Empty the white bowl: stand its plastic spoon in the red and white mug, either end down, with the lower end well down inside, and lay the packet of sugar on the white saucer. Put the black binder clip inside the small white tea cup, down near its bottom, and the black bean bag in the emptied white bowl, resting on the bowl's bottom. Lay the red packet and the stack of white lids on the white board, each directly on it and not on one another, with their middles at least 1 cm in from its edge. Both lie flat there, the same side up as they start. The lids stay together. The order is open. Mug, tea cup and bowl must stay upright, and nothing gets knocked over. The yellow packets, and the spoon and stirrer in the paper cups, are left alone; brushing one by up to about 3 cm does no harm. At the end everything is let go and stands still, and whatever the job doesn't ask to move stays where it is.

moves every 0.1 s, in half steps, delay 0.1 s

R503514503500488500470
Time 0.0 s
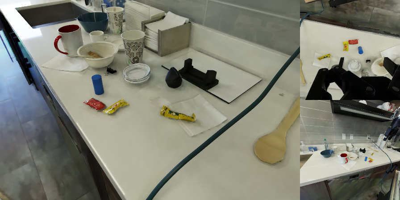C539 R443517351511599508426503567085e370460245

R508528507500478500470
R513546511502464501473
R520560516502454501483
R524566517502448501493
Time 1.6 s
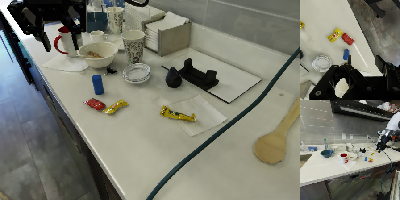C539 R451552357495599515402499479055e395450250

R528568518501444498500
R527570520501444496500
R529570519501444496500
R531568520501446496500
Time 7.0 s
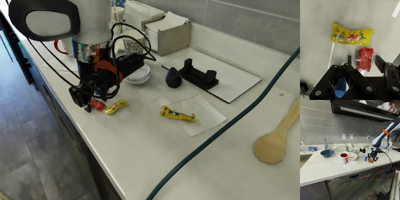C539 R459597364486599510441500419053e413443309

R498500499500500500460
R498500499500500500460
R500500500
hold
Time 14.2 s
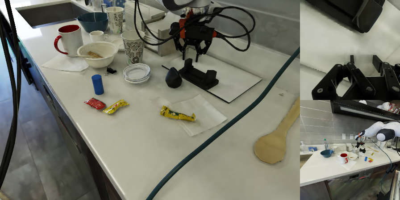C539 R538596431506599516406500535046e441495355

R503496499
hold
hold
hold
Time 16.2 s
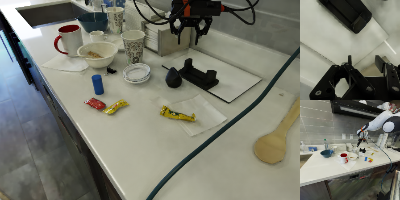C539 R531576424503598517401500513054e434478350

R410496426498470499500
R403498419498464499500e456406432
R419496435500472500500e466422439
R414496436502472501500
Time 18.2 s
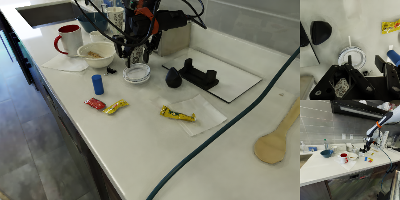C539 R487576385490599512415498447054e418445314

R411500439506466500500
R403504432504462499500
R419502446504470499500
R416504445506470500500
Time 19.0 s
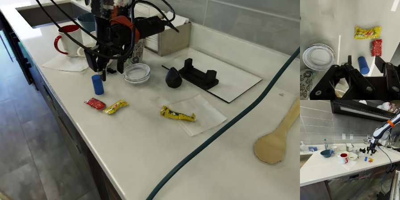C539 R470577371487599508431497427054e415441296

R442510467507480498500
R446512468507482498500
R451512472506484500500
R455510476506484500500
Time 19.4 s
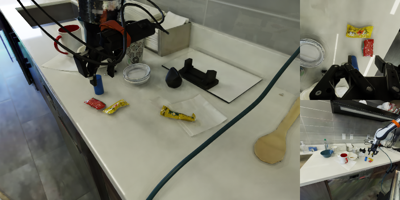C539 R465578367486599508436498423054e414441291

R461508478504486499500
R467512480505488498500
R470516483505490498500
R470520483505490498500e491498488
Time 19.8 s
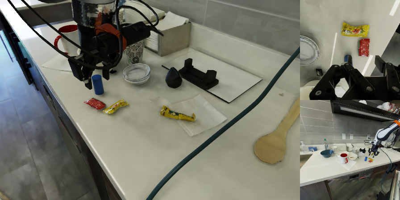C539 R463579366486599508438498421054e413441289

R473518486504490499500
R474514489504492499500
R477510492504494499500
R479510493504494499500
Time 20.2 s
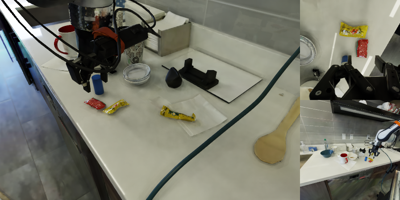C539 R462580364486599508440498420054e413440289

R479508493504494501500
R479508493504496501500
R480506495
R486502497
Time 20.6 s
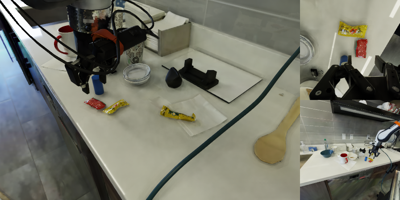C539 R461581364486599508441498419054e413440289

R492498499
R497496501
hold
hold
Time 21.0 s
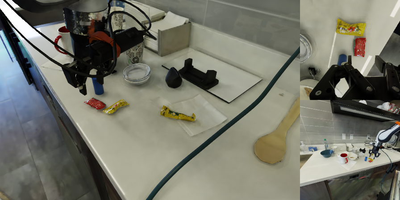C539 R459581364486599510442500419054e412440288

hold
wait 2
R500526500
R500546500
R500556500
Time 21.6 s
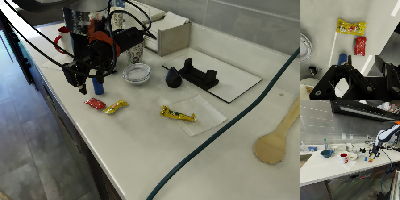C539 R459582364485598511441500419054e413440289

R504562501
R506558502
R508550503
R510542501
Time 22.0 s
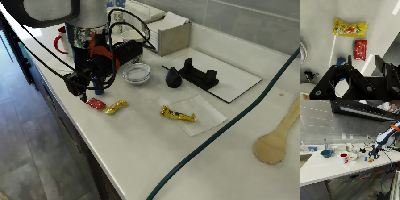C539 R458590363485598511441500419054e414441296

R511534504
R511524504
R513522507
R512522508
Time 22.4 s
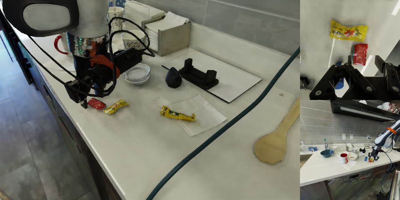C539 R458593363485598511441500419054e414442301

R512524508
R514522509
R514516509
R513512511
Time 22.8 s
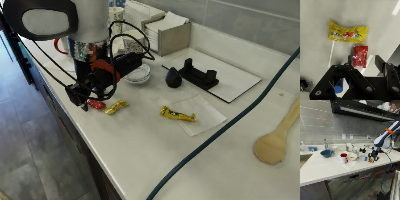C539 R458596362485598511441500419054e415442304

R511508510
R511506512
R511504512
R509504510
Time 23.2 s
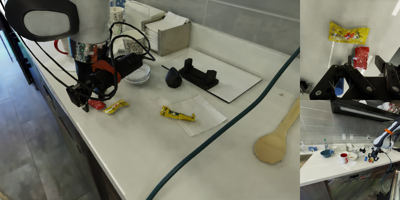C539 R458596363485598510441500419054e415442306

R507504505
R504504499
hold
hold
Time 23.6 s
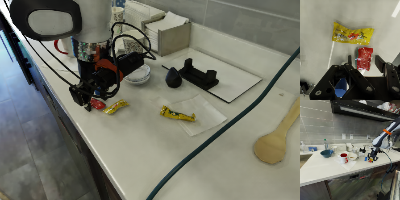C539 R459597364486599509442499419054e415443307

hold
hold
hold
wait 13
R496500499500500500460
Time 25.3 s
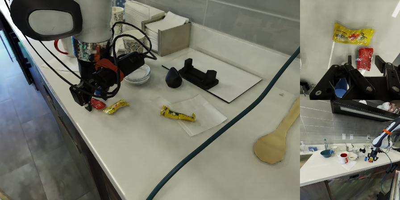C539 R460597364486599510441499419054e415443307

R498498499500500500460
R498496499500500500460
R500498500500500500460
R500498500500500500469
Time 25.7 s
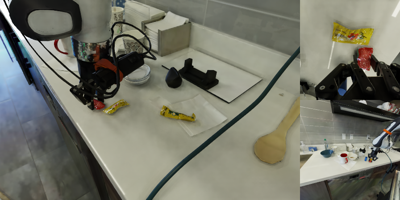C539 R459596364486598510441500419031e415443307

R501500498500500500469
R501500498500500500469
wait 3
R502464501500504500490
R504430501500508500490
R507386505500522500490
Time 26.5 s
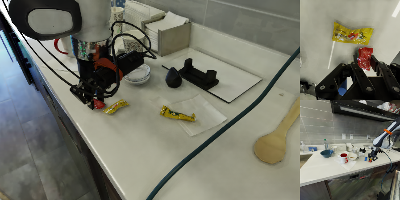C539 R460595364487599509441500419031e415442304

R507356509503532503490
R522342521503540503490
R536340532504544501490
R553372542500540500490
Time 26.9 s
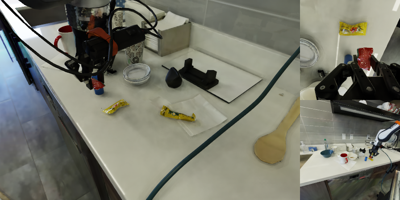C539 R463574367488598514428501431031e412440286

R562408547497536501490
R567440549493532502490
R554470538491522501490
R558492546491522501490
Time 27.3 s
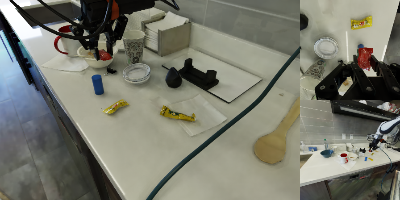C539 R471560373491598518417503444031e410441281

R565506555490524503490
R576512567490528503490
R565514557490522503490
R568520560490522503490
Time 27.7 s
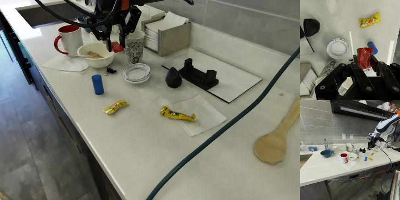C539 R478558379492598519412502453031e412440287

R570524565490524503490
R578526572493526502490
R565524561493520502490
R568528564493522502490
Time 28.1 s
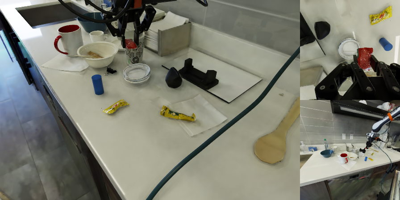C539 R488560387494598519407501465031e415442300

R572528568493524502490
R580528575493526502490
R567526562493520502490
R569528563492522504490
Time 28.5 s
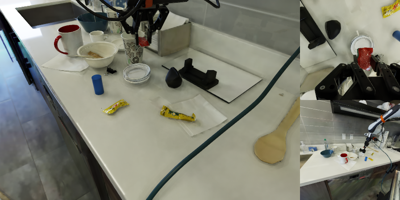C539 R495561394496598520403502474031e418444310

R572530566492524504490
R578530572494526504490
R565528561495520502490
R566532566494520504490
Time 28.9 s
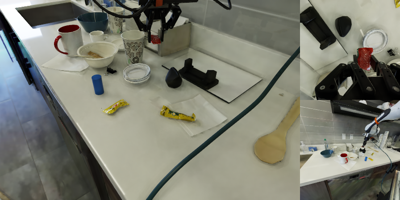C539 R506563402499598520401502487031e421449321

R566534570494524504490
R575534577494526504490
R560534566494520504490
R563540569494520504490
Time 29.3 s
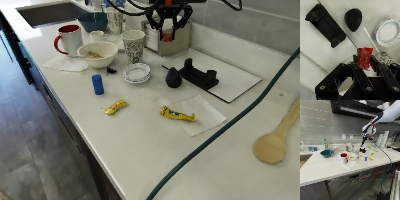C539 R515564409501598519400501499031e425455330

R563544573496522505490
R571546580496526505490e560588572
R556544569497520503490
R557554567496520505490
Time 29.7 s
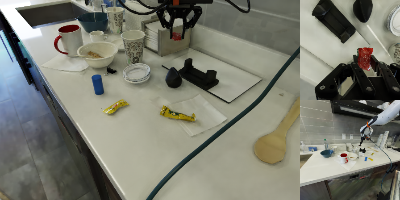C539 R524567416503598519401501511031e430463338

R559562567496522505490
R563568573496526505490
R550562564498520506490
R543578560498520506490
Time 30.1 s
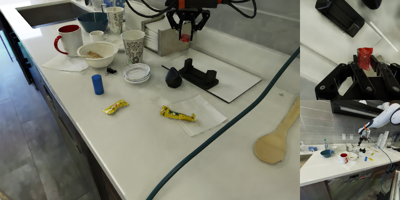C539 R532572423506598518403501522031e436472343

R536588555498520506490
R531592551498520506490
R525582545499516504490
R515578537499510504490
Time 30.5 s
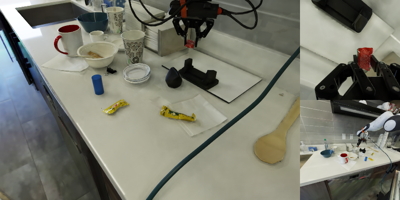C539 R537580427507598517405501532031e440480348

R508568531501506504490
R503562527501504504490
R502558524
R502552524501504503490
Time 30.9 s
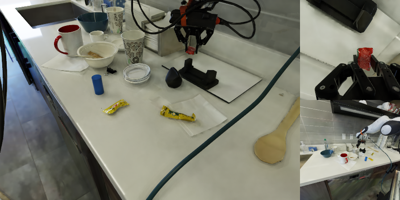C539 R538586428506599516406501534031e442486350

R500548523
R500546523
R498548523
R498548523
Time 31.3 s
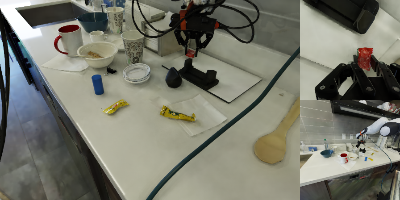C539 R538589428506599516406500535031e442487351

R499546521
R499540521
R499534521
R499532521
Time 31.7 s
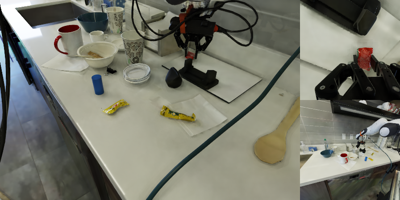C539 R538591428506599515407501536031e443489351

R499530521
R500528517
R502520511
R502510507
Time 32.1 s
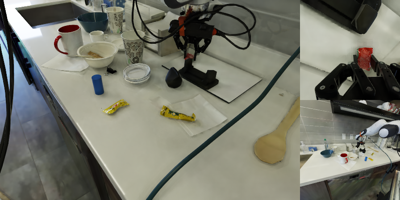C539 R538595430506599516407499536031e443491352

R501500503
hold
hold
R497498497
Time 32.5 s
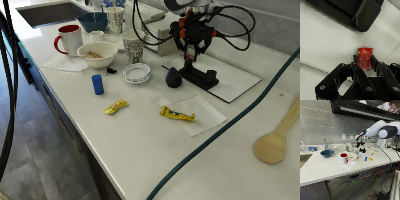C539 R539595431506598517407500536031e444493352

R496498499
R496498499
R496498499
R496498499
R496498499
R496498499
R497498497
R497498497
R497498497
R497498497
R497498497
R497498497
R497498497
R497498497
R497498497499500502516
R497498497499500502516
R497498497500500500516
R499498497500500500508
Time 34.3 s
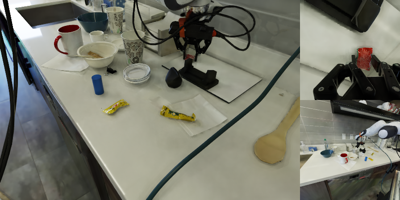C539 R538595431506598517407499536043e444492352

hold
hold
hold
hold
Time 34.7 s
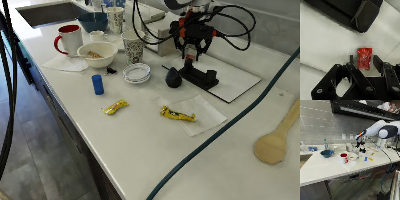C539 R538595431506598517407499536047e444492352

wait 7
R499468502500498500524
R499434502500498500524
R490392499497492503521
R479364495494486506511
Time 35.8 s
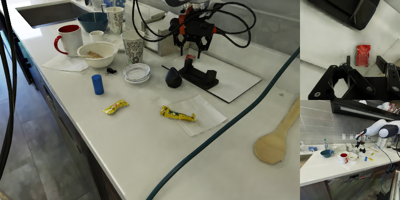C539 R538590432505598518407499536064e443490351

R457356489491482507500
R442360490491480507500
R427392489492482506500
R420426487490482505500
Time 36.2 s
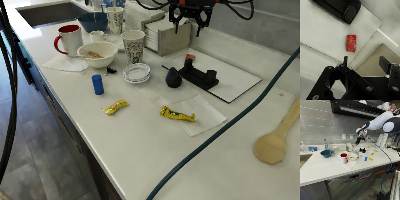C539 R530566432499599517404494528070e439479347

R415450483490484503500
R439474481491488501500
R438484478491488501500
R432486476492488504500
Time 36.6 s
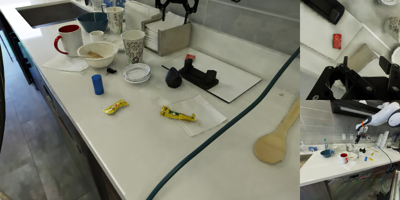C539 R518560433496599514403493522070e433471345

R421486477492486504500e466450471
R440486479493490502500
R433486481493490502500
R428488481495490502500
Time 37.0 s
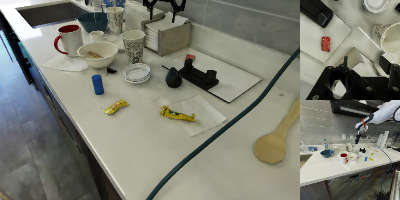C539 R507558432492599512402491516070e428466342

R417490483495490502500
R437492486496492501500
R437492486496492501500
R434492488496492501500
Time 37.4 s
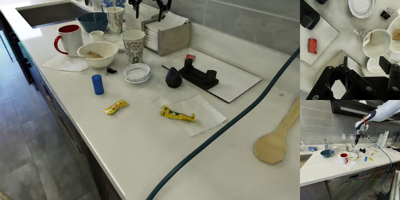C539 R495557431489599509401488510070e424461339

R424492488496490501500
R445492489496494499500
R442492490496494499500
R438490491496494499500
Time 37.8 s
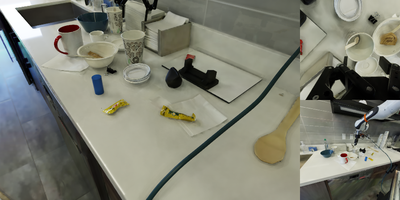C539 R484557430486599507401486505070e421457336

R427490491496494501500
R448492492
R443494493496496499500
R439498491496494499500
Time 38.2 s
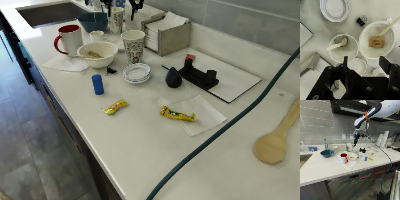C539 R471556430483598505401483500070e417454333

R429500492496492501500
R449498495
R449508495496496499500
R447518494496496499500
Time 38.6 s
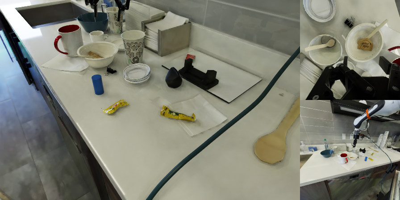C539 R459556429480598502402480495070e414452330

R438528495496494499500
R458522498
R468538501497496497500
R478548503499496497500
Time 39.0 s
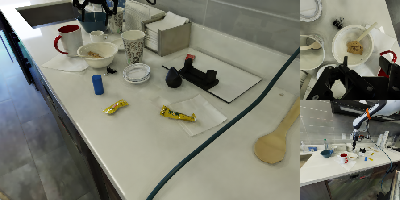C539 R449561428478597499403478490070e412451330

R482556504499496497500
R491550507
R500548513501498498500
R509544516501498498500
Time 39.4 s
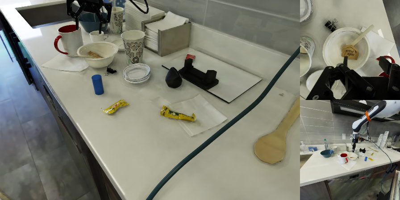C539 R444566426477597497403477489070e411452331

R513542517
R515538518503498499500
R516536521
R516528521
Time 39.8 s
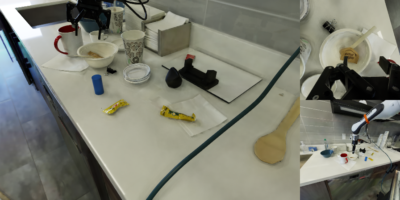C539 R443571426477597495404476487070e411453333

R518526521e514516520
R518526521
R519528519503500499500
R524524517
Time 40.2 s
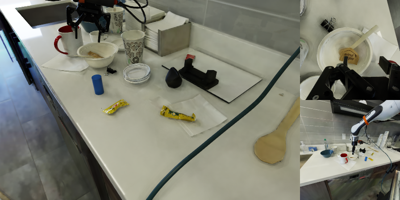C539 R442574426476597495404476487070e412454334

R524520517
R526514518
R525510519
R525510519
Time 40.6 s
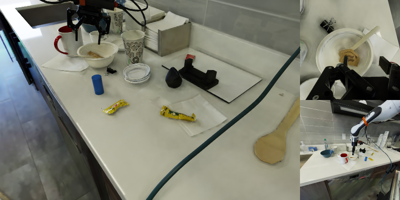C539 R442576426476597494404475486070e412454335

R525510519
R522508516
R516506514
R509502512
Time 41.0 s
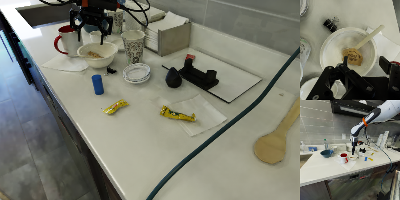C539 R445577427477597496404477487070e413455335

R503500510
R498500506
hold
hold
